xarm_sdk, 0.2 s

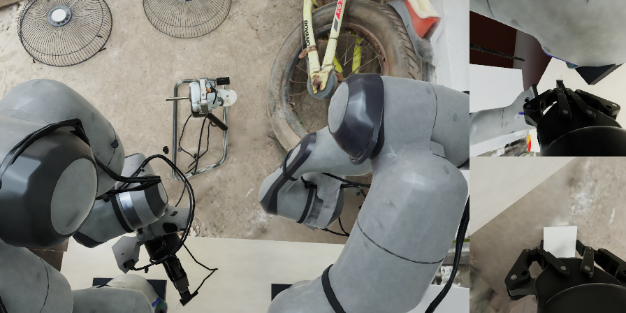R 298 -209 6, -10 9 -99, 56 83 2, 77. L 30 75 214, -81 -37 -45, 30 40 -86, 3. Camera 101 -35 1141, 27 1 -96, 4 -100 0
right.set_servo_cartesian([297.7, -209.0, 5.7, 179.1, -7.5, 146.2])
right.set_gripper_position(742)
left.set_servo_cartesian([29.6, 75.1, 214.1, -117.7, -12.5, 120.7])
left.set_gripper_position(25)

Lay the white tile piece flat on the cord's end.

right.set_servo_cartesian([296.7, -210.9, 7.1, 179.8, -7.5, 145.6])
right.set_gripper_position(361)
left.set_servo_cartesian([29.6, 75.1, 214.1, -117.8, -12.5, 120.7])
left.set_gripper_position(5)
